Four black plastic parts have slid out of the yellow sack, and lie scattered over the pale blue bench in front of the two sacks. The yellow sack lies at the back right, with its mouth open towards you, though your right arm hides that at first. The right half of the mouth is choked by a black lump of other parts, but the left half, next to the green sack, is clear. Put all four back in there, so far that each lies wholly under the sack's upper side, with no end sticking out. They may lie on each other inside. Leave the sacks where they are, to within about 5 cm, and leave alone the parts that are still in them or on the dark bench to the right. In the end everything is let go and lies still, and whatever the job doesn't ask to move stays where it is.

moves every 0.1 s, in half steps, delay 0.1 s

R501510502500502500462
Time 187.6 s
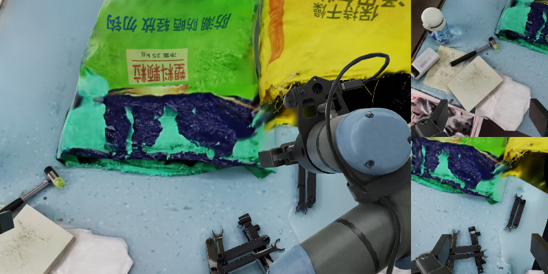C559 R537692360487588546596501526087 L408691324486586549597501525087

R505520503500502500462
R513548507502506500464
R518566511502506500480
R525598517504510501495
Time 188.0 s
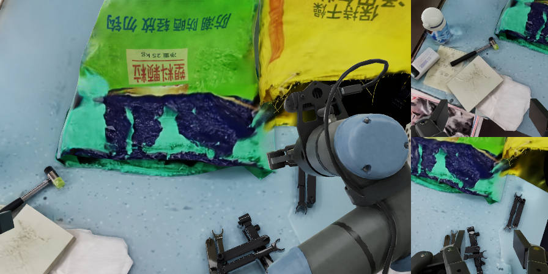C559 R539697360487588546597501524052 L408691324486586549597501525087

R528614521504512501500
R529632524504514501500
R528630528504514501500
R528634530506514500500
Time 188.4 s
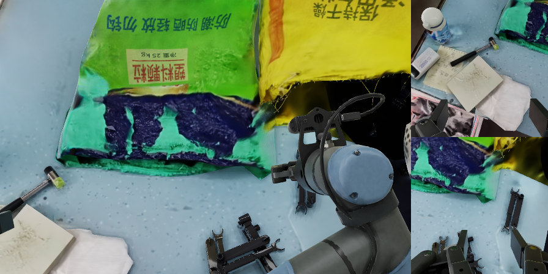C559 R544721365491586550599501516050 L408691324486586549597501525087

R528634530506514500500
R526634529506514500500
R525634531504514501500
R526634529506514500500
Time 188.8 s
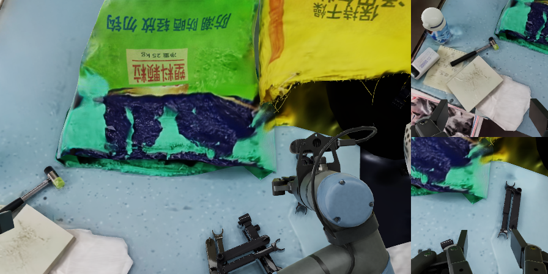C559 R548742370495584553600501509050 L408691324486586549597501525087

R529636526504516499500
R531634516504518499500
R533632508504518501500
R533612494502518499500
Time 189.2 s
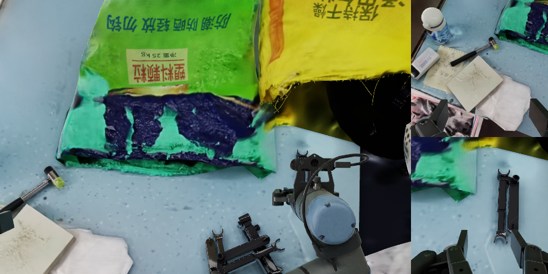C559 R553769374501582557600500498050 L408691324486586549597501525087

R530594487502516499500
R520558487500512500500
R515540489500508500500
R507514496
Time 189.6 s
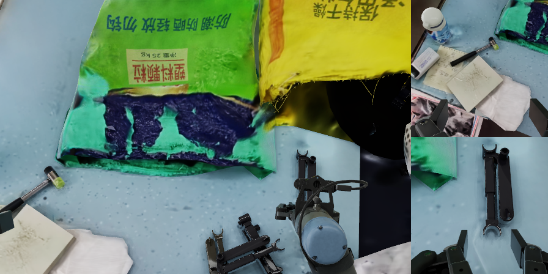C559 R557782372506582557600500490050 L408691324486586549597501525087

R505508497
hold
hold
R500508502
R501514504
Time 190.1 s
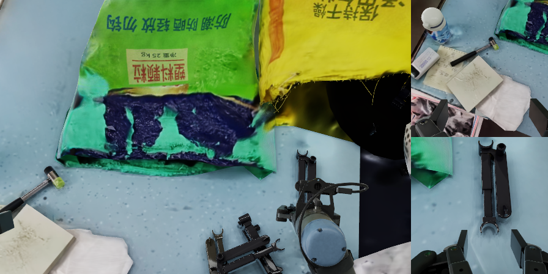C559 R558783372507582557599500489050 L408691324486586549597501525087

R503534513
R506546518
R505552522
R504544517
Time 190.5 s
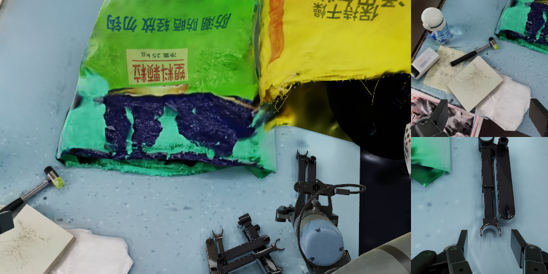C559 R559789374507582557599500489050 L408691324486586549597501525087

R502532515
R503526511
R502512507500500500460
R501506502500500500460
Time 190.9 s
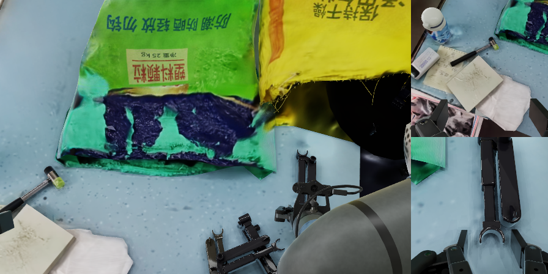C559 R559795376507582557599500489049 L408691324486586549597501525087

R500498502500500500460
R500500502500500500467
R500500502500500500471
R500500500500500500471
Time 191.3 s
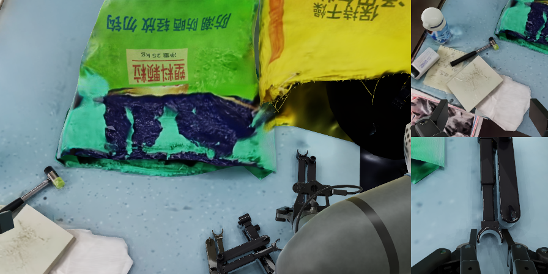C559 R559795376507582557599500489028 L408691324486586549597501525087

R500500500500500500471
R500490500
R500482500
R509474531507498498490
R518474560512498495490
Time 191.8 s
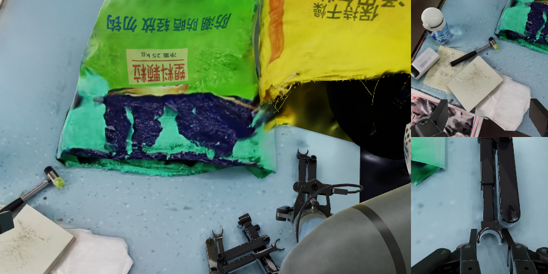C559 R559793377507582557599499489028 L408691324486586549597501525087

R528476608515494491490
R531482630513492491490
R526490633508492492490
R518496614505496495490
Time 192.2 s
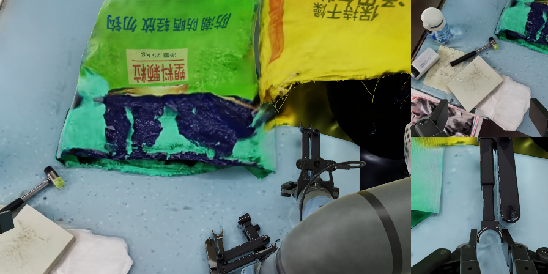C559 R564789395508577564600496492028 L408691324486586549597501525087

R511500579
R508502556
R505502522
R501500511
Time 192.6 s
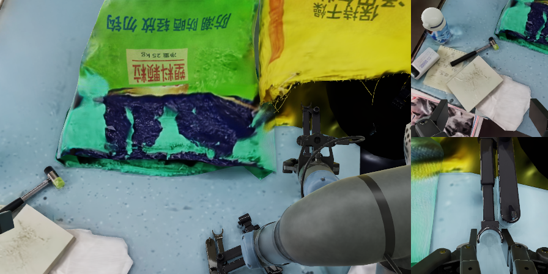C559 R566789409509576565600494493028 L408691324486586549597501525087

hold
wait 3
R501500511
R505500522500498498490
R508504550
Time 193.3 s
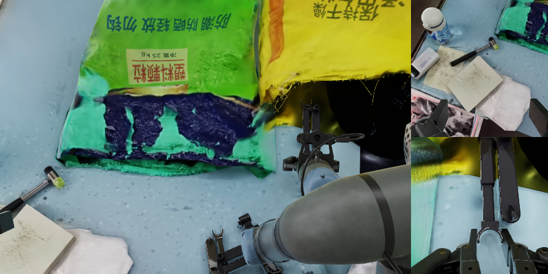C559 R566789411509576565600494494028 L408691324486586549597501525087

R512506567
R513506586500500498490
R515506588
R514508592
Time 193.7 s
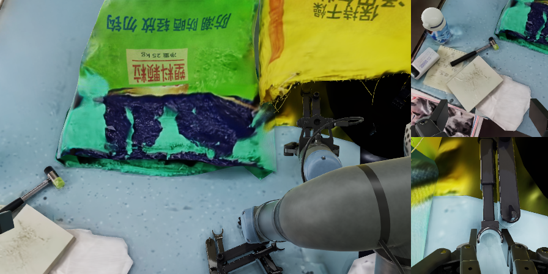C559 R567790423509575565600493494028 L408691324486586549597501525087

R514508592500498498490
R514508592
R514508592
R515508588502500499490
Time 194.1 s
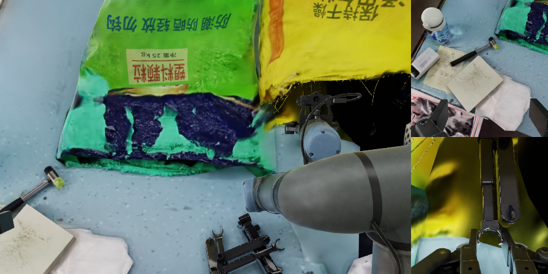C559 R570791440509575566600492495028 L408691324486586549597501525087

R517508587
R516508576
R514508566
R509508548
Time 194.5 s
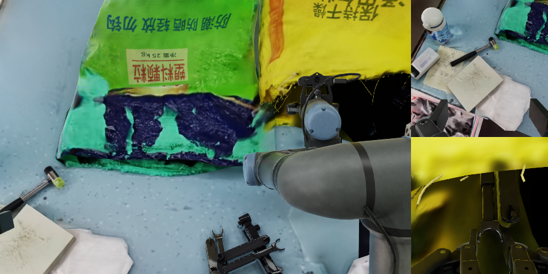C559 R572792456510574567599491495028 L408691324486586549597501525087

R509508539
R505510528
R504510524
R503508511
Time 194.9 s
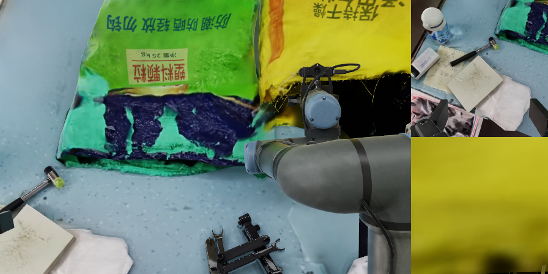C559 R573793462510574567599491495028 L408691324486586549597501525087

R503504505
R502504499
hold
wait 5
R500500500502500500514
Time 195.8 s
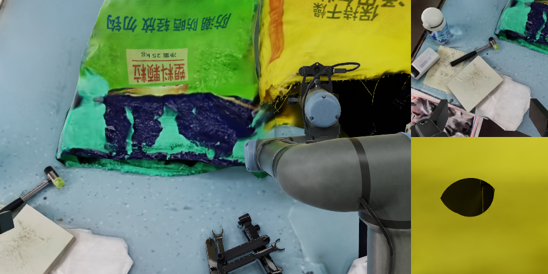C559 R573793463510574567599491495028 L408691324486586549597501525087

R500500500502500500513
R500500500500500500513
R500500500500500500508
R499498489
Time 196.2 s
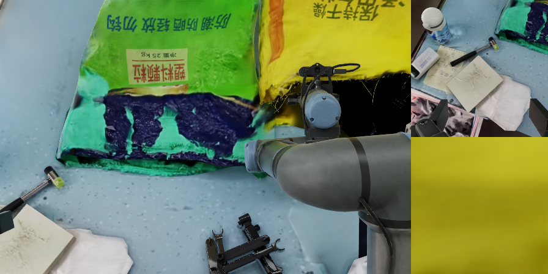C559 R573794463510574567600491495042 L408691324486586549597501525087

R499492479
R497482448
R494470428
R489456398508500502500
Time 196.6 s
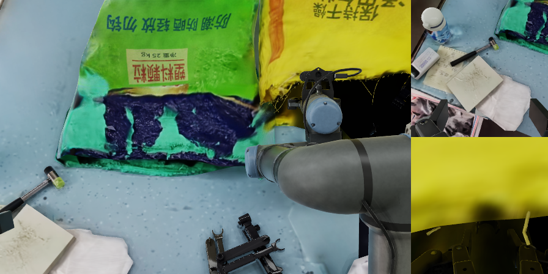C559 R573793457510574567600491495042 L408691324486586549597501525087

R486448385512502503500
R487446389516502504508
R487450406516502504508
R491464438514502503507
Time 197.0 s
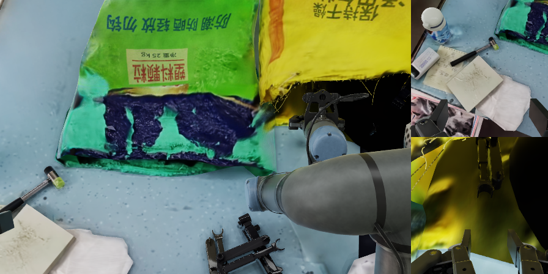C559 R571784438509569572600493494046 L408691324486586549597501525087

R492474457509502504500
R496486484
R498492493
R498496501
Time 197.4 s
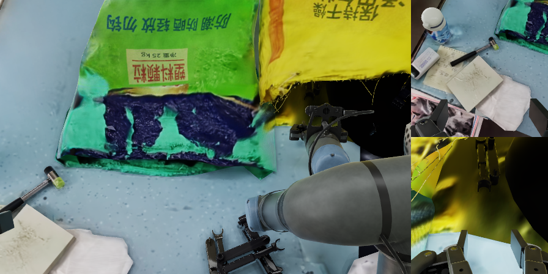C559 R571781430508566575600496492050 L408691324486586549597501525087

R498496501
R498496501
hold
hold
hold
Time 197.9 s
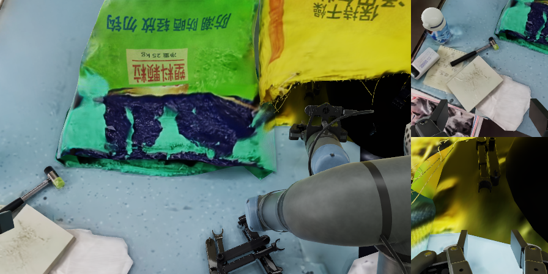C559 R570780430508566575600496493050 L408691324486586549597501525087

hold
R496498491500494500500
R495498480500488500500
R487494453498470500500
R482492433498456500500
R471488402496436501500
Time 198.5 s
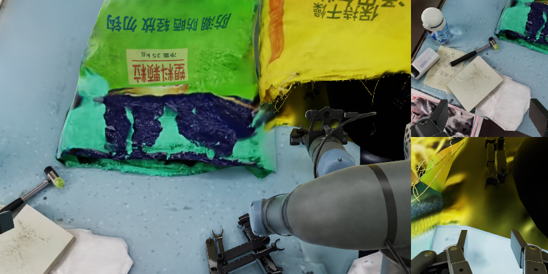C559 R568779426500566575600496504050 L408691324486586549597501525087

R465486386494426500500
R463484371490420499500
R461484368488418497500
R460484364487418493500
